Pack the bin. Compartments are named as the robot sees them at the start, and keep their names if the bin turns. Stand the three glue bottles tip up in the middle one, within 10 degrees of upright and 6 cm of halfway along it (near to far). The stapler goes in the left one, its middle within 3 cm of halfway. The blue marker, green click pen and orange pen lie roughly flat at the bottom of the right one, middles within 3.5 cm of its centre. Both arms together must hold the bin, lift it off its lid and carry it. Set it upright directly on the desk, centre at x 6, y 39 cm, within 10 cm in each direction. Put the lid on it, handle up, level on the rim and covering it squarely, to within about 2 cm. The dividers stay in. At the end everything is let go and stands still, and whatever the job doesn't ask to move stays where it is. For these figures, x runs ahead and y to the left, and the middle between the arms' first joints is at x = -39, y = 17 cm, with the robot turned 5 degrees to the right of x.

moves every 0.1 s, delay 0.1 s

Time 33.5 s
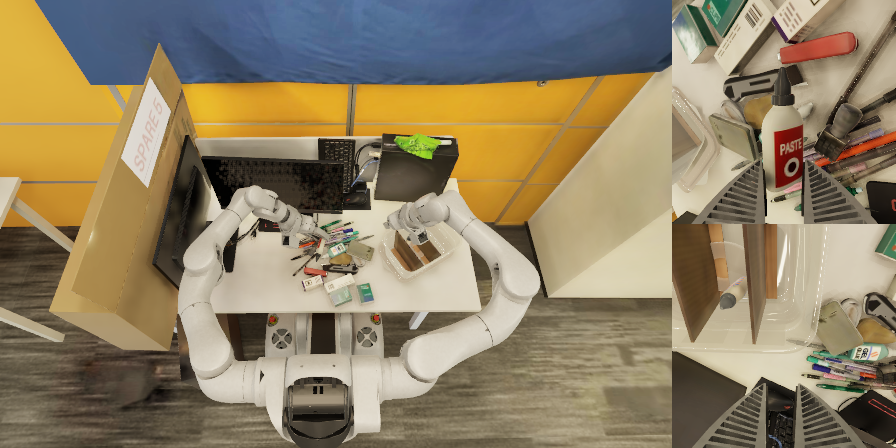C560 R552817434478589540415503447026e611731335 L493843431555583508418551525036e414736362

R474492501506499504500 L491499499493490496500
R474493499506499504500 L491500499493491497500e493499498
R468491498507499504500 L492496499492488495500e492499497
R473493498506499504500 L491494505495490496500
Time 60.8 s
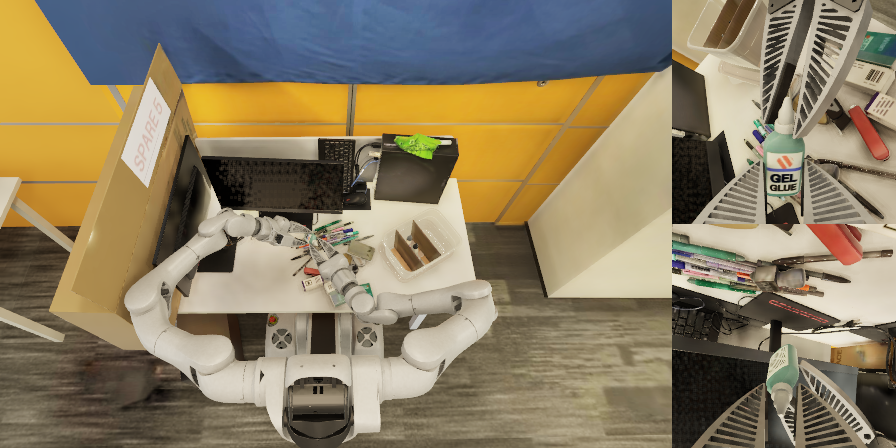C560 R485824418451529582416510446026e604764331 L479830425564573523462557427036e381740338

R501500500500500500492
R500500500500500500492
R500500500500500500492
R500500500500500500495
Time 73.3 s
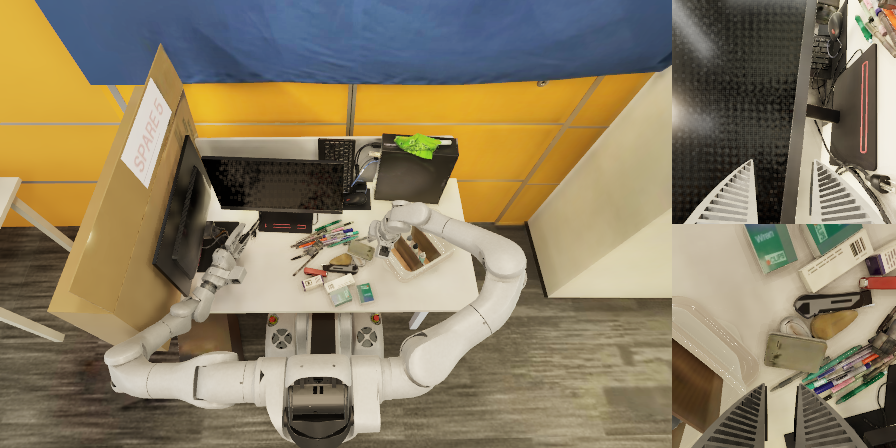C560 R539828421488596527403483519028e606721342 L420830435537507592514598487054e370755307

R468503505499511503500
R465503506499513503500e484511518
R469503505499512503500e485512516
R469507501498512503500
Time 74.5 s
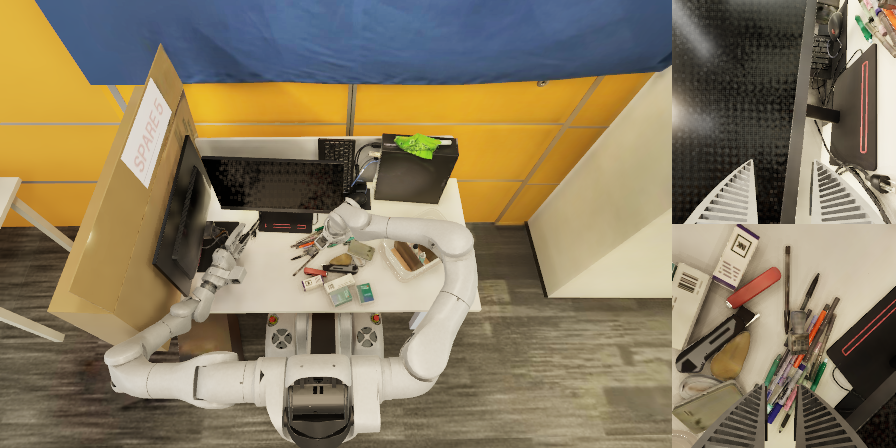C560 R500831425489595528431473567028e581732361 L420830435537507592514598487054e370755307

R469510505500512503500
R466512505500513504500
R468513504499512504500
R470518503499512504500
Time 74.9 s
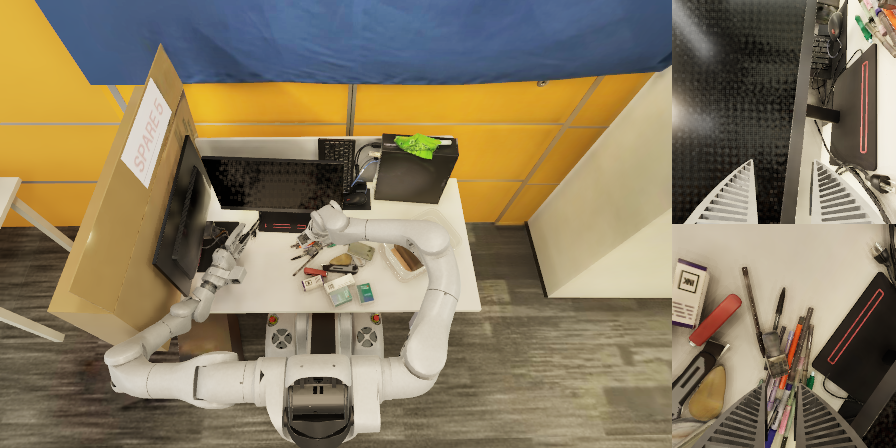C560 R487835427490595528446471579028e568739365 L420830435537507592514598487054e370755307

R471522504499512504500
R473524502499511503500
R481517501500507502500
R486516501500505502500e484519495
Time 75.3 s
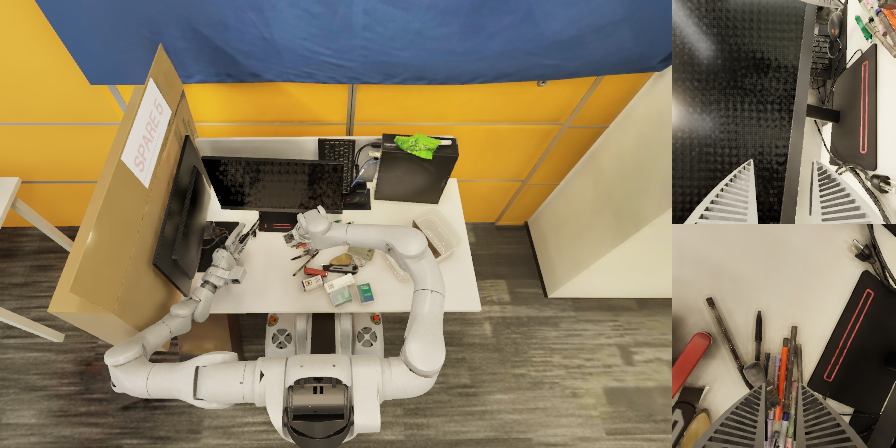C560 R477844428490595529460470587028e556748365 L420830435537507592514598487054e370755307

R490516505500504502500e486519495
R493516505500503501500
R493512505
R492508506501501501500
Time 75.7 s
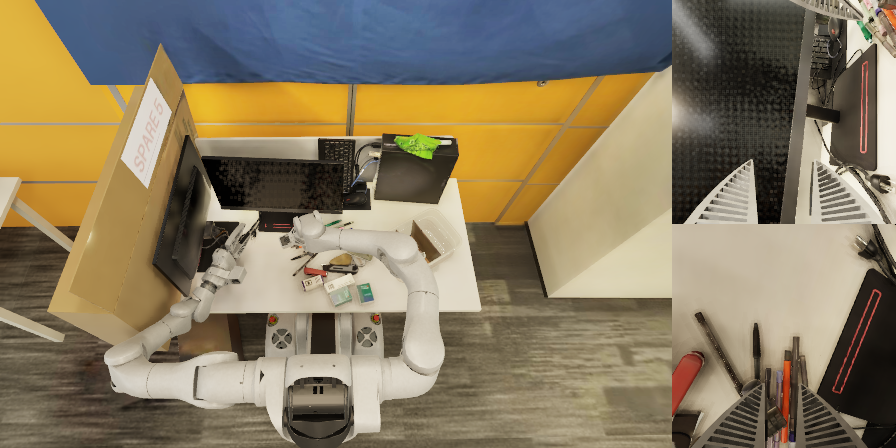C560 R474850428491596528465470589028e551754363 L420830435537507592514598487054e370755307

R493506506
R494504506501501501500
R495502506
R496502505501501501500
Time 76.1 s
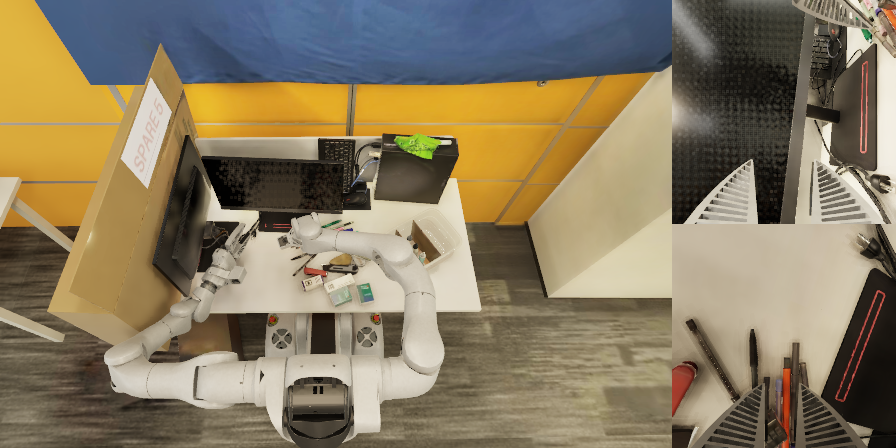C560 R472854429490596528467471590028e548756362 L420830435537507592514598487054e370755307

R496502506
R496503506
R496501505501501500500
R497499505
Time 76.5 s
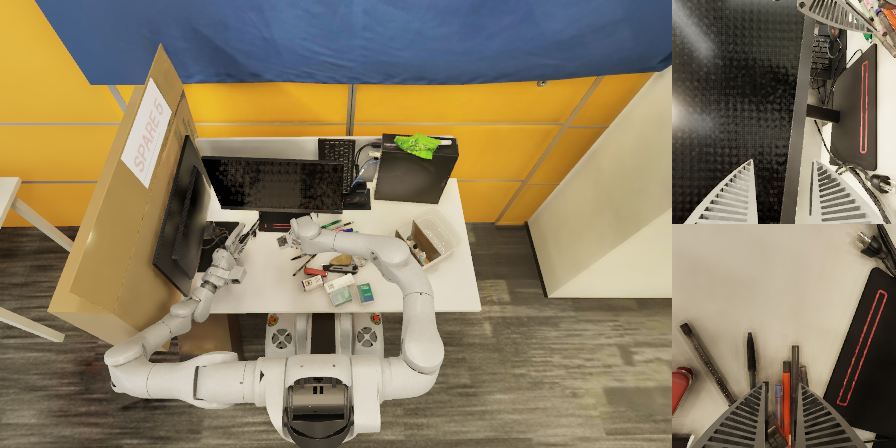C560 R471856429490596528468471590028e546757361 L420830435537507592514598487054e370755307

R499498504
R500497504
R500497504
R500497504
R500498504
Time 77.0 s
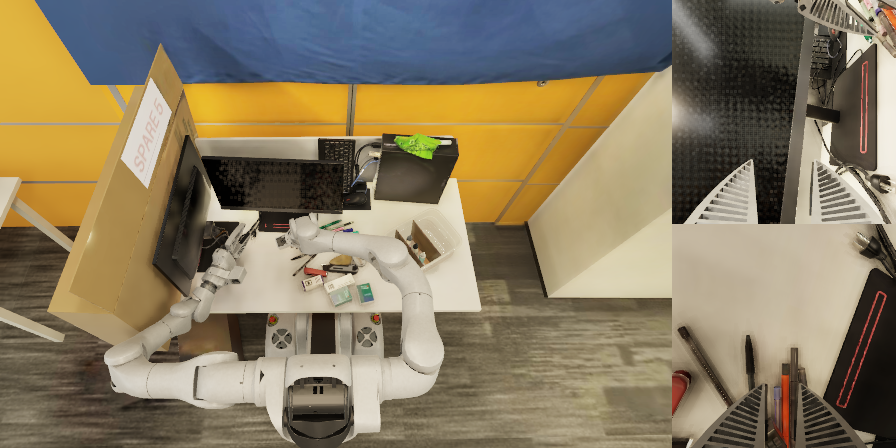C560 R470856429491596528469470590028e545758361 L420830435537507592514598487054e370755307

R500499503
R500499502
hold
hold
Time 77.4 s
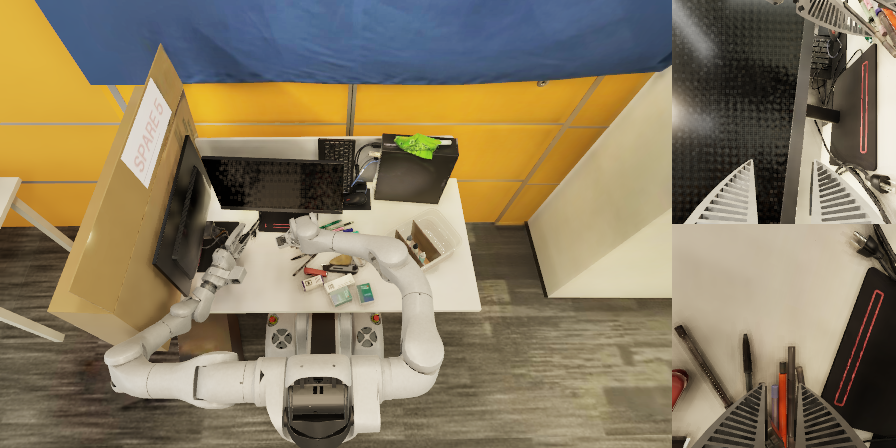C560 R471855430491595528469470590028e545758361 L420830435537507592514598487054e370755307

R498508503501500500494
R497515504501500500494
R497517501500499500488
R499512499499499500488
R500511499499499500490
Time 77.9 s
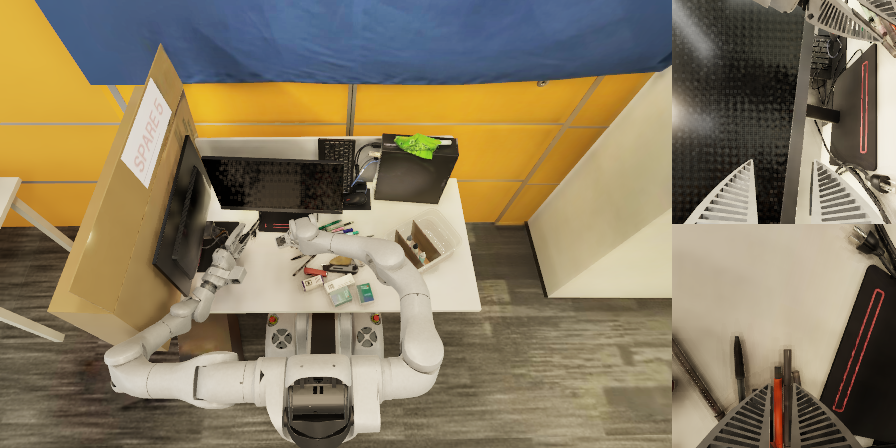C560 R469859432490595530469469590015e543760360 L420830435537507592514598487054e370755307

R499511500500499500493
R499511500500499500495
R500510499
R501509499
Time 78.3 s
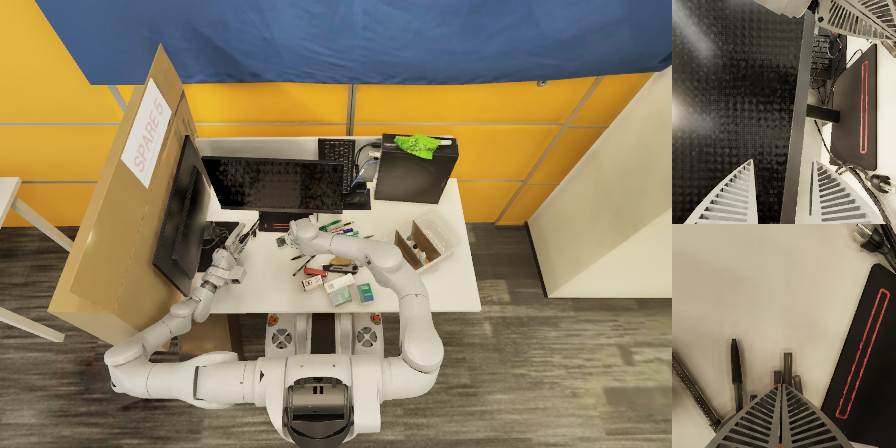C560 R469862433489595530469468590000e542762359 L420830435537507592514598487054e370755307

R500508499
R500508499
R500509499
R501507499
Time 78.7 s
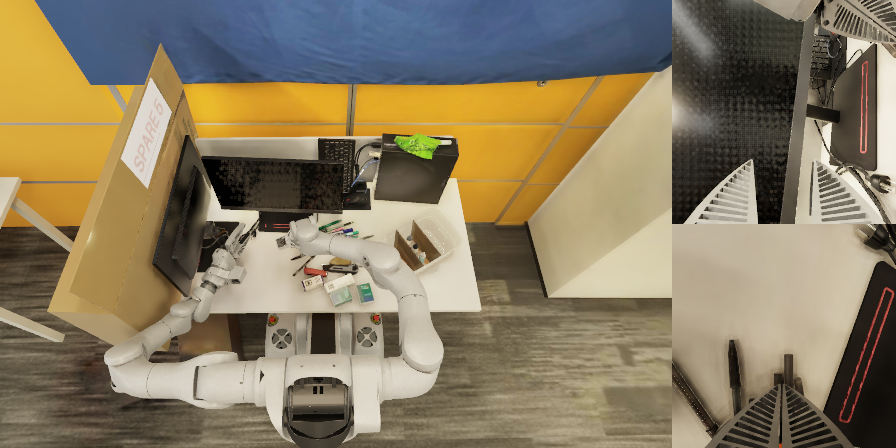C560 R469864434489595530469469590000e541763358 L420830435537507592514598487054e370755307

R501504498
R501504498
R501504498
R502504497
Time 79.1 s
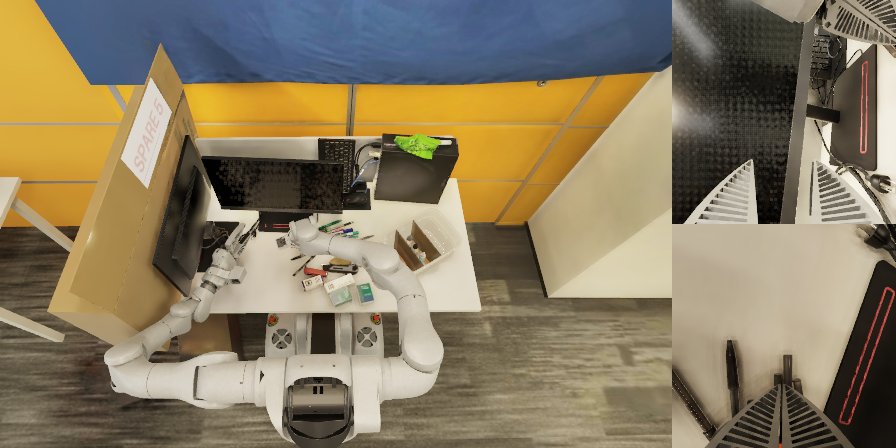C560 R468865434489595530469468590000e540763358 L420830435537507592514598487054e370755307

R502504497
R502503497
R502503497
R502503497
R502503497
R501503497
R501503497
R502503497
R499502496
R496502495
R487502492
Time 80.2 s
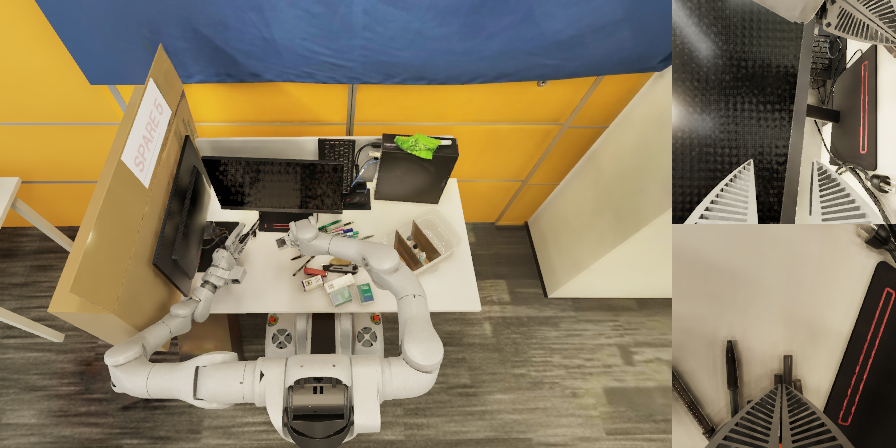C560 R468865434489595530469468589000e540763358 L420830435537507592514598487054e370755307

R480502490
R475502488
R474502487
R474502486
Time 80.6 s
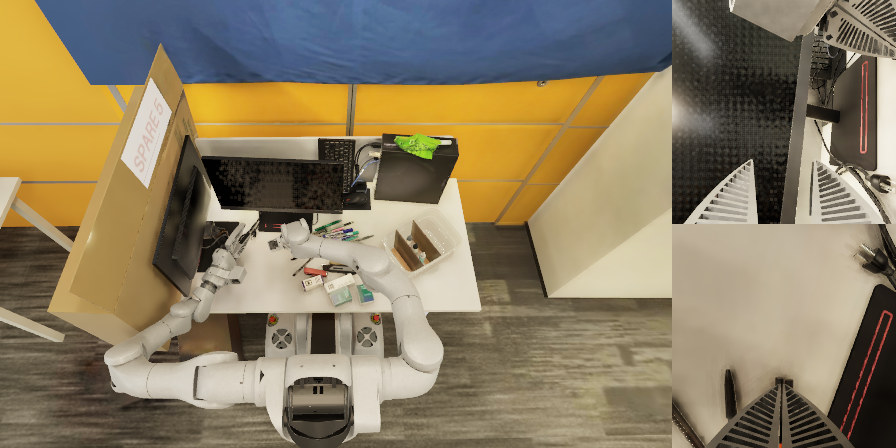C560 R461864432490595531469468589000e533764356 L420830435537507592514598487054e370755307

R475502487
R484502490
R500500500500500500500
R500500500500500500500
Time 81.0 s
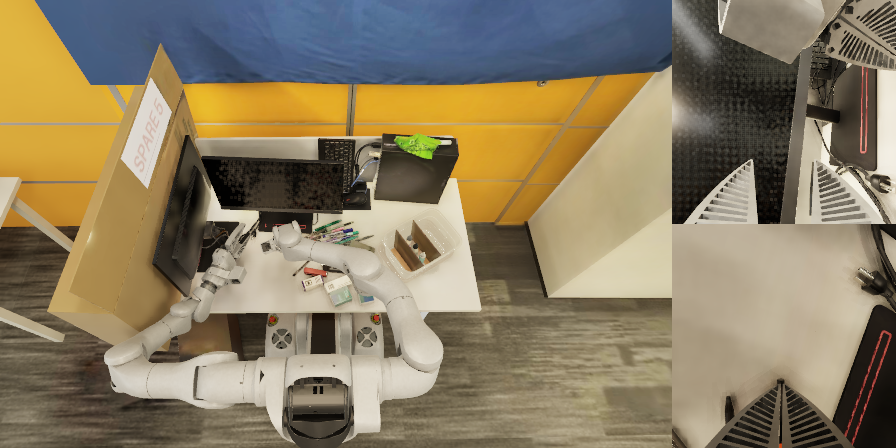C560 R455865430490595531468468589000e527764354 L420830435537507592514598487054e370755307

R504500502
hold
hold
hold
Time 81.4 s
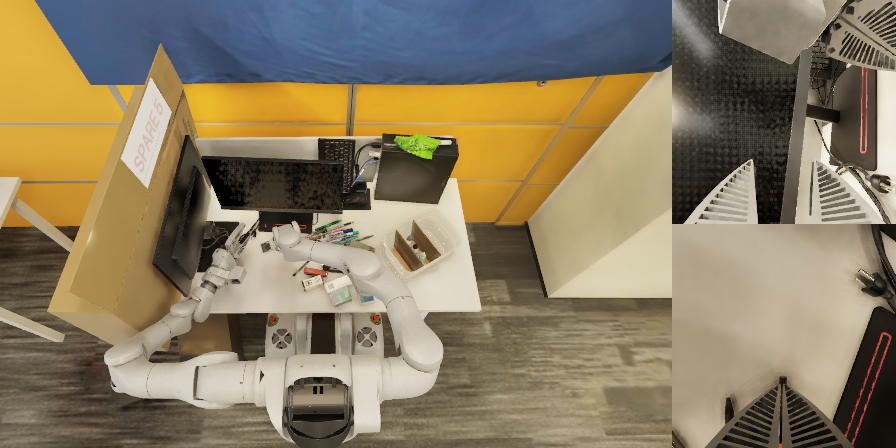C560 R456865430490595531469468589000e527764354 L420830435537507592514598487054e370755307

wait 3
R499501499
R497501498498500500500
R493501495
R487500494
R485501493
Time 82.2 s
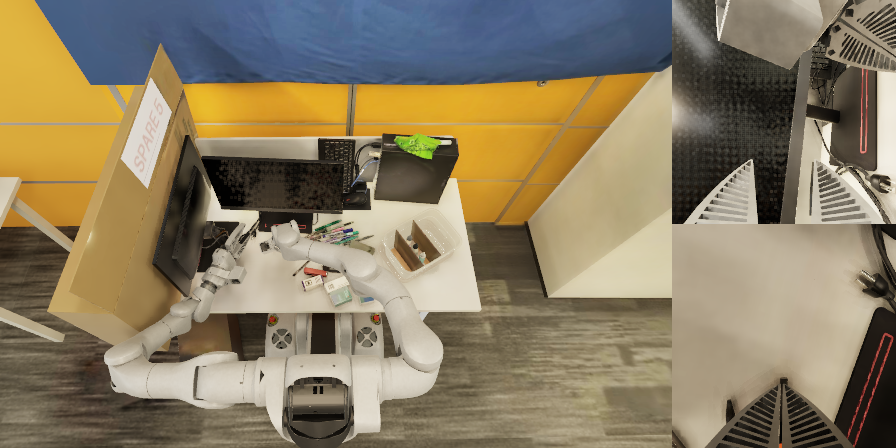C560 R454864429491595530469469590000e525764353 L420830435537507592514598487054e370755307

R485502492
R485502492
R487502493
R490501495
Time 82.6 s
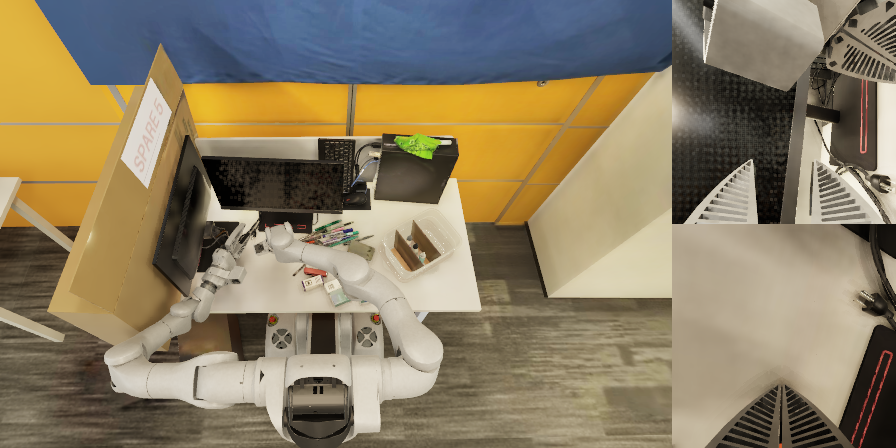C560 R449865427490595529469469590000e520764350 L420830435537507592514598487054e370755307

R494501497
R495500498
R497495498
R498489499
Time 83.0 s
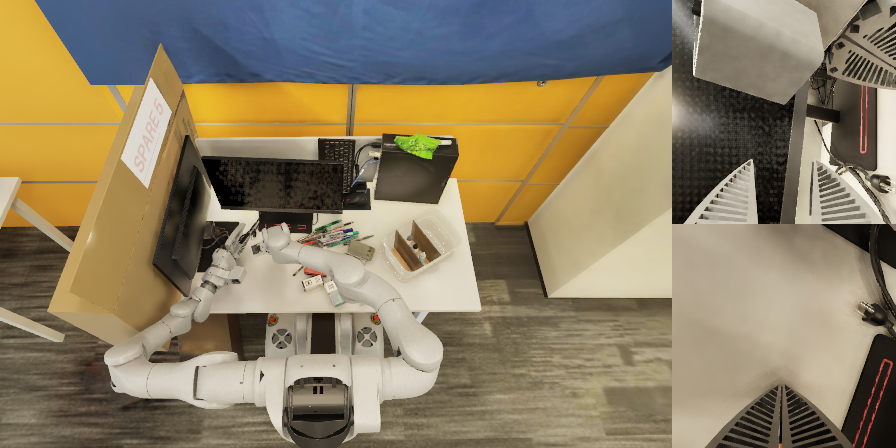C560 R447864426490595529469470590000e517764349 L420830435537507592514598487054e370755307

R500490502
R500494503e501502500
R499497501e500503498
R500502498
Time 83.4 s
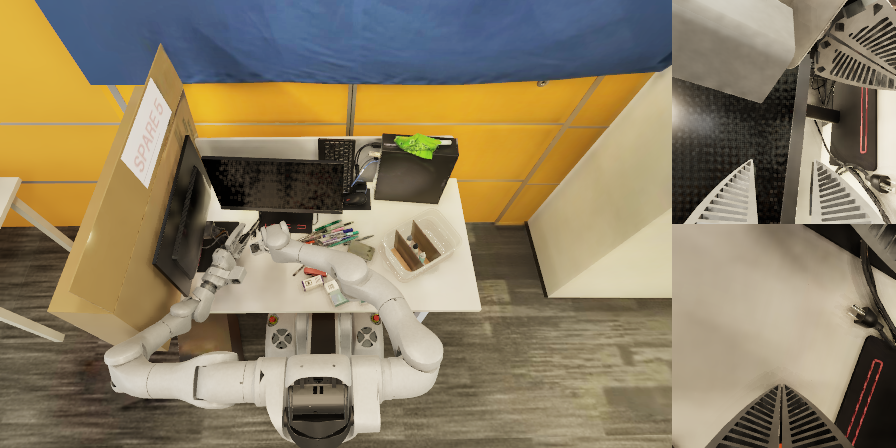C560 R447861426490595529469469590000e518763350 L420830435537507592514598487054e370755307

hold
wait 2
R499500500500500500515
R499500501500500500515
R499500500500500500511
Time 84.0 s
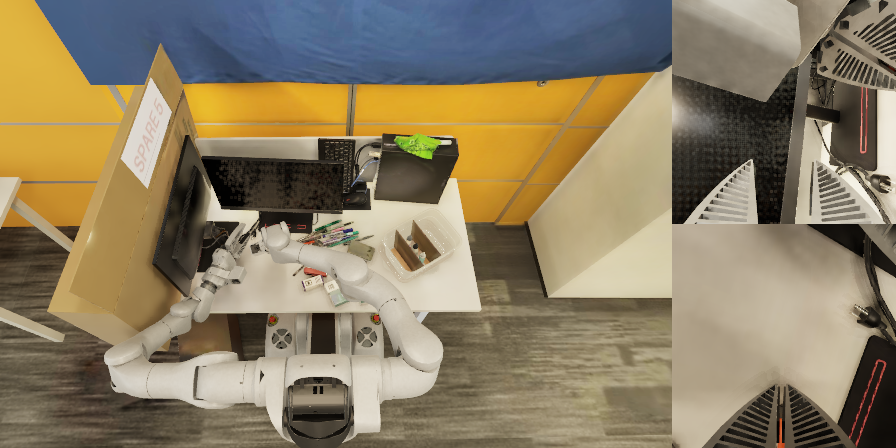C560 R447862426490595529469469590008e518764350 L420830435537507592514598487054e370755307

hold
hold
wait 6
R508501504500501500500
R514501508
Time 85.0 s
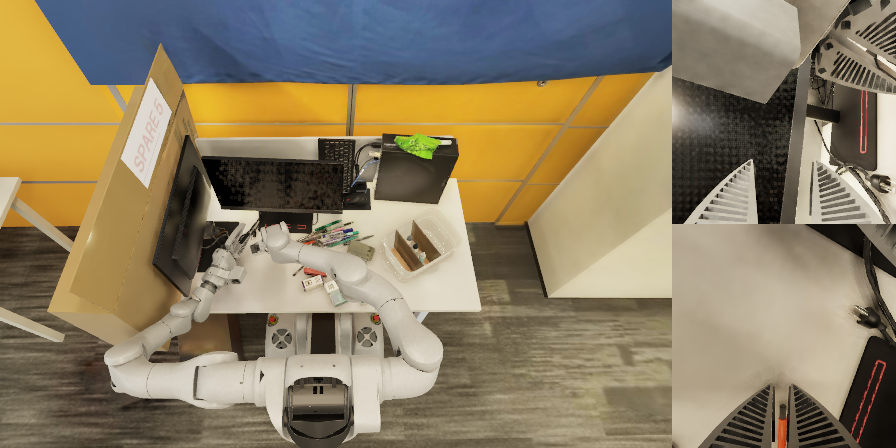C560 R447862426490595529469470590013e518764349 L420830435537507592514598487054e370755307

R513501508500502500500
R511500507
R510500507501502500500
R511500508
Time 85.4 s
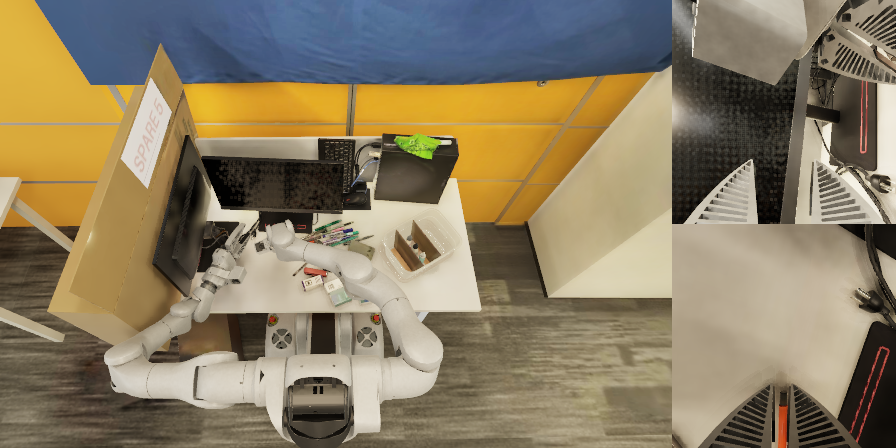C560 R452863428491595529470470591013e521764351 L420830435537507592514598487054e370755307

R509500506
R505499504
R502501503
R501502502
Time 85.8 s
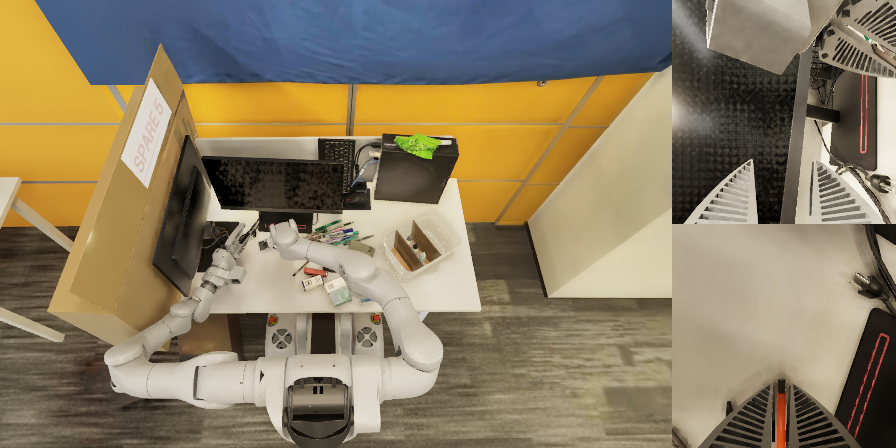C560 R454863430491595529471470591013e523764352 L420830435537507592514598487054e370755307

R501504501
R500506501
R500505501
R500503500
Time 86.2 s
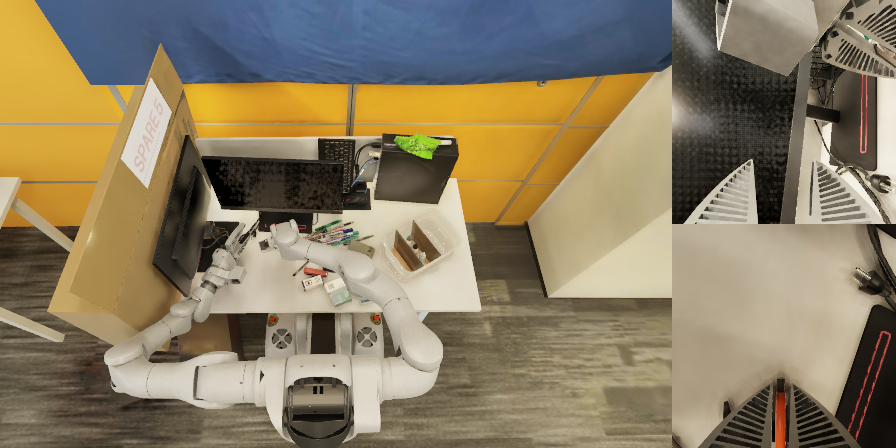C560 R455865430491595529471469591013e523765351 L420830435537507592514598487054e370755307

R500502501
R500502501
hold
hold
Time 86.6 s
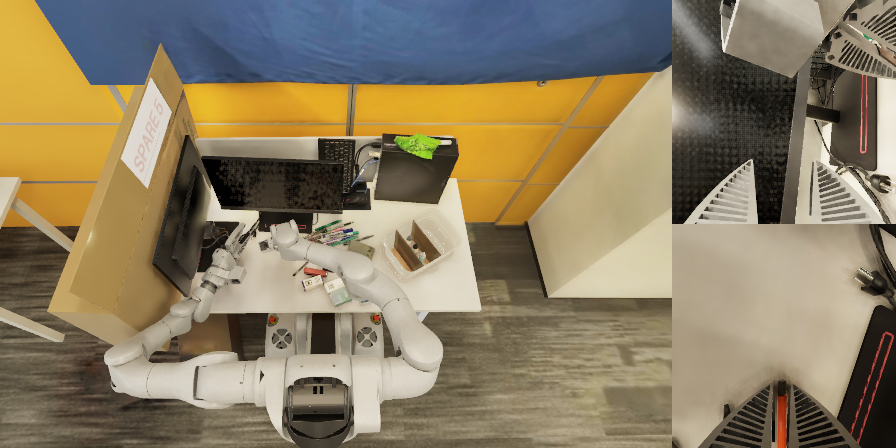C560 R455865430491595529471470591013e522765351 L420830435537507592514598487054e370755307

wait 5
R501501500500501500495
R500501500500501500495
R500501500500501500495
hold
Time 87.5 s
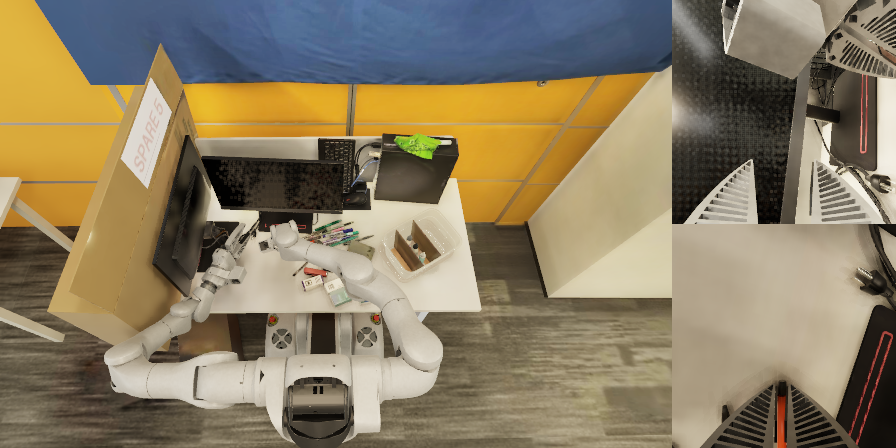C560 R454866431491595530472469591008e522765350 L420830435537507592514598487054e370755307

hold
hold
R493498497
R486494495
R481482494
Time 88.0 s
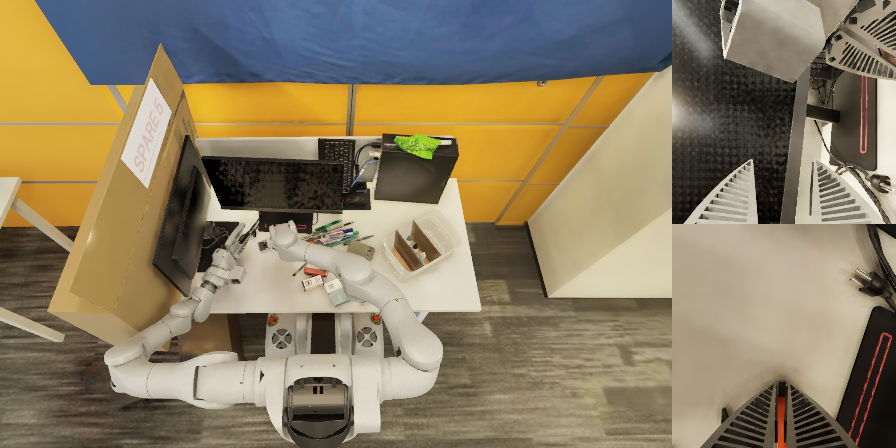C560 R453865430492595530472469591008e520765350 L420830435537507592514598487054e370755307

R481471494
R489454497
R495443496
R515446498500493499500
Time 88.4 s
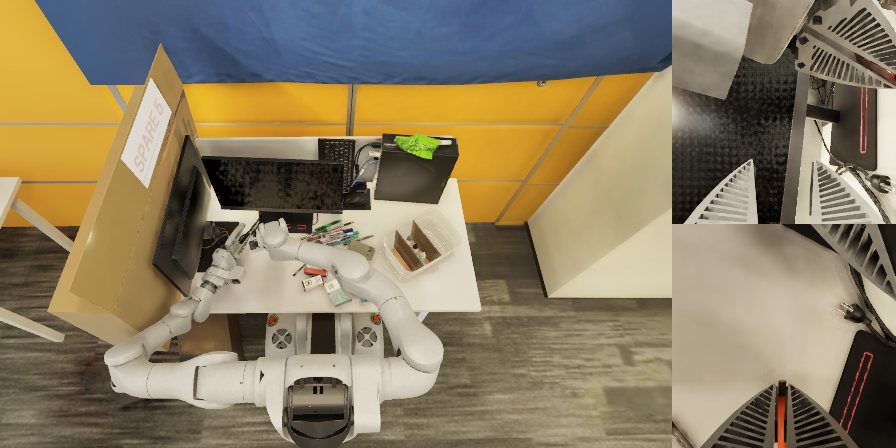C560 R448853426492595529472470591008e521760353 L420830435537507592514598487054e370755307

R527453496500487498500
R537466500501485497500e557477524
R537475501501484497500
R527485503501489498500
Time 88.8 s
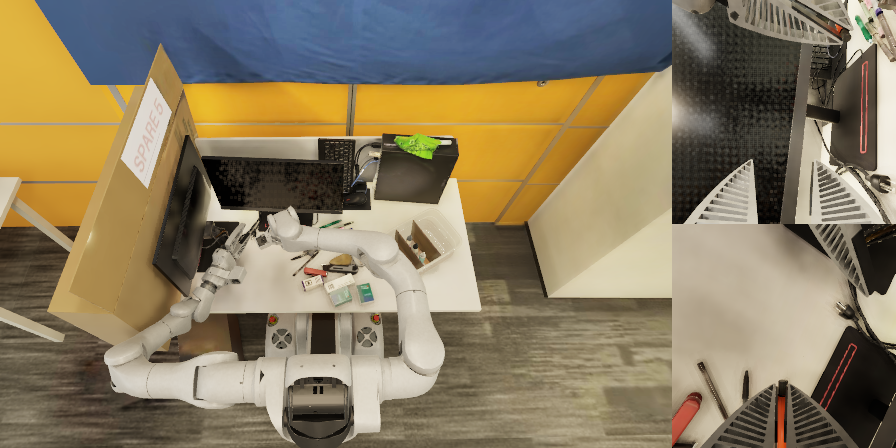C560 R457838423489596526455472585008e539750363 L420830435537507592514598487054e370755307

R526484503501489498500
R530482499501485497500
R525484502501489497500e530475505
R525484502501488498500e529473503
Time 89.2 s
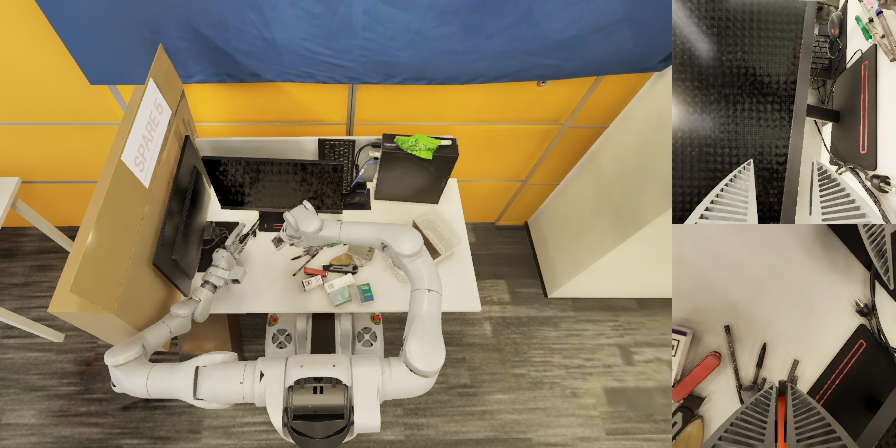C560 R468833422488596524440473575008e554744366 L420830435537507592514598487054e370755307

R527479500502484498500
R524483501502489498500
R526484502501489498500
R531484499501486498500
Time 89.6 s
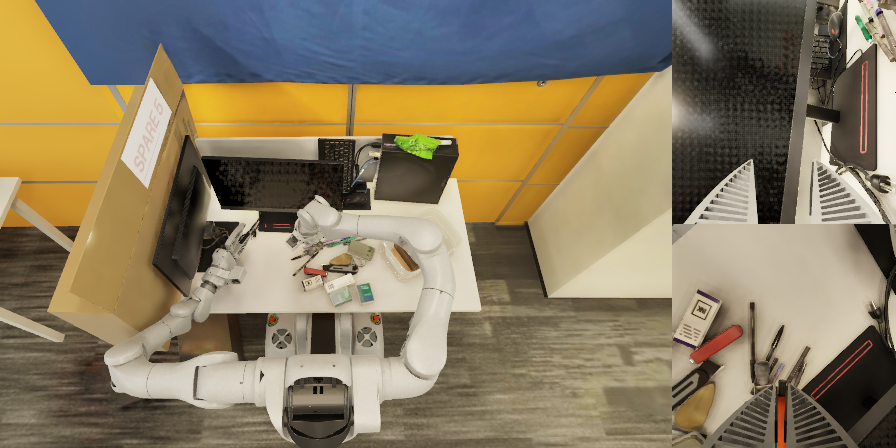C560 R477828421486596523427474563008e566736366 L420830435537507592514598487054e370755307

R529486501501488498500
R530488501501489498500e527479492
R534488501502487498500e530479489
R532484502502488499500
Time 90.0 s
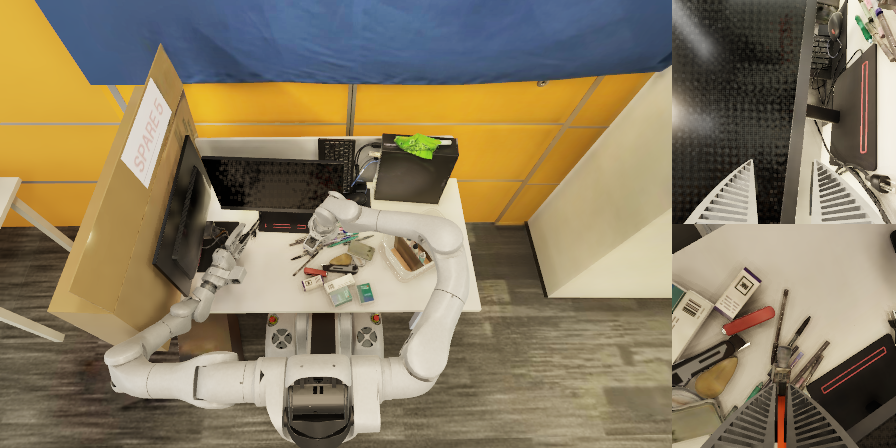C560 R489825420485597520416477549008e577731363 L420830435537507592514598487054e370755307

R534488503502489499500
R536491502501489499500
R537492502501488499500
R525494504501493499500
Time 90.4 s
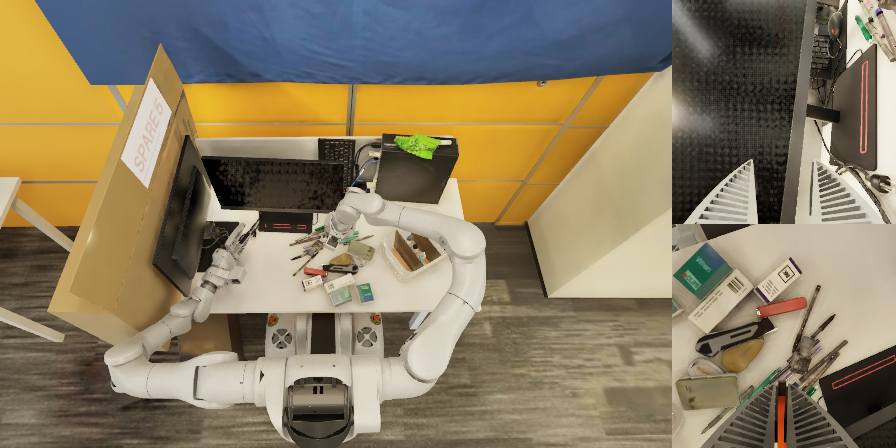C560 R503822419483597518409477534008e588727358 L420830435537507592514598487054e370755307

R525496504501495499500
R532497503502492499500
R539497504502491499500
R526497504501495500500
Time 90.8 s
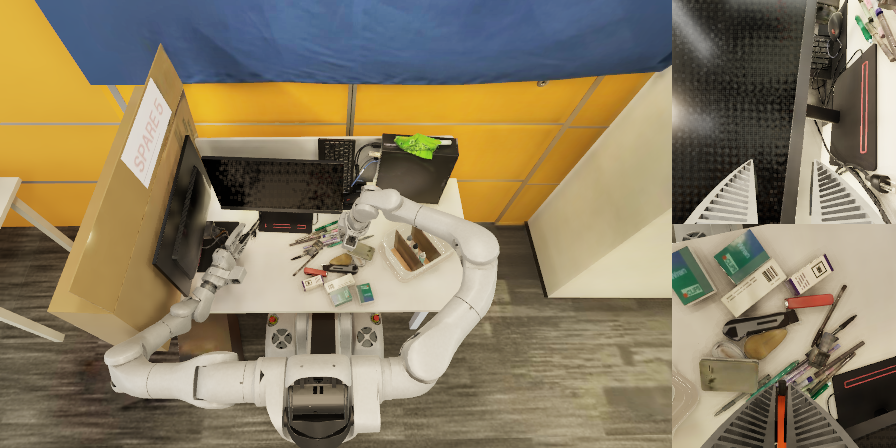C560 R514821420482597517405478523008e594727353 L420830435537507592514598487054e370755307

R526497503501495500500
R533498503501492499500
R539498503501492499500
R525498503501495499500
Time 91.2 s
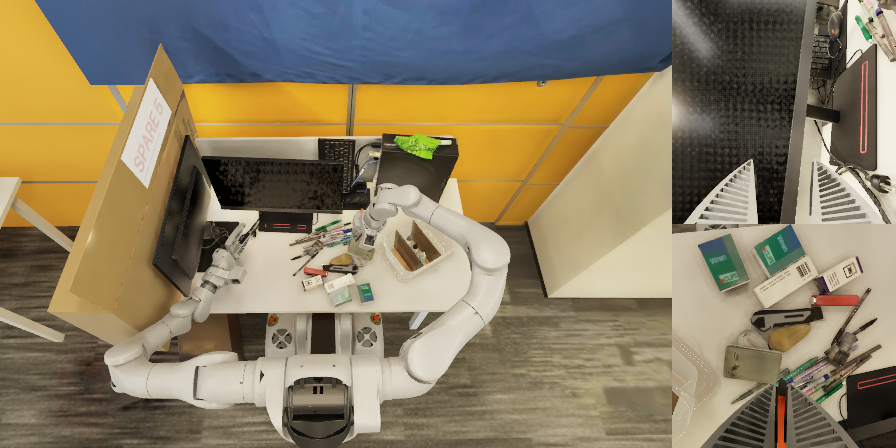C560 R526821421480597516403478514008e599727349 L420830435537507592514598487054e370755307

R525498503501495499500
R532498503501492499500
R539499502501492499500
R526498502501495499500
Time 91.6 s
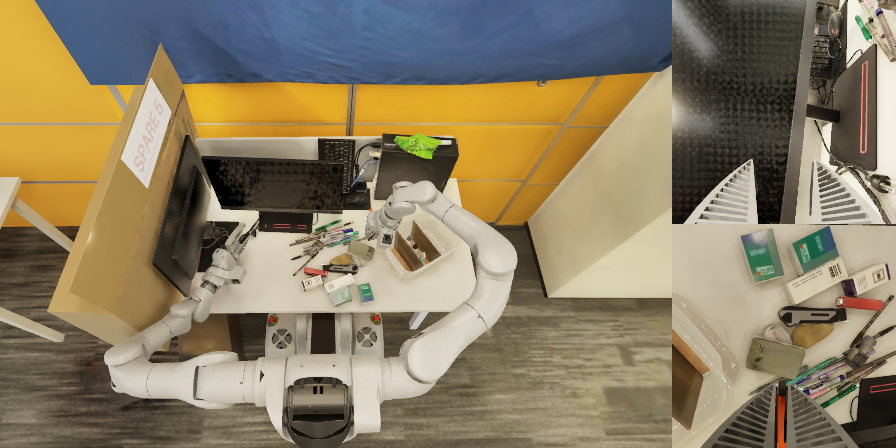C560 R538822421480597515402479504008e602727346 L420830435537507592514598487054e370755307

R525497502501495499500
R532497503501492500500
R537497503501492500500
R524499500500495499500
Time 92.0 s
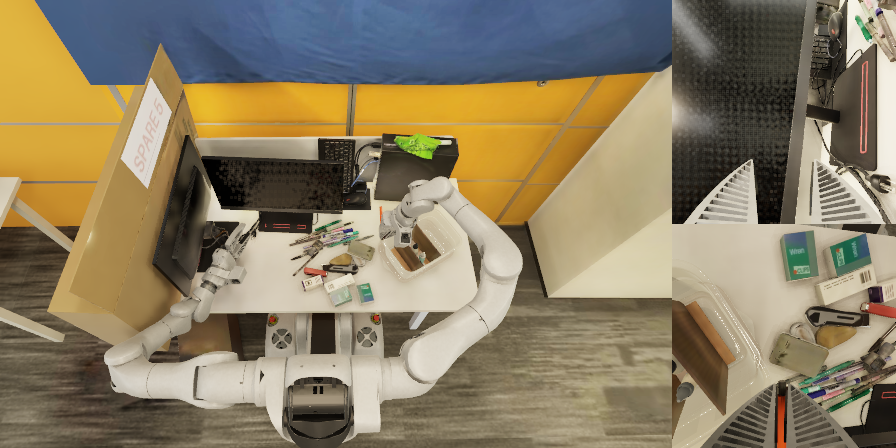C560 R550821422479597515402479495008e604728344 L420830435537507592514598487054e370755307

R524500500500495499500
R531499502501492500500e501508499
R537501499501492500500
R525504495499495500500
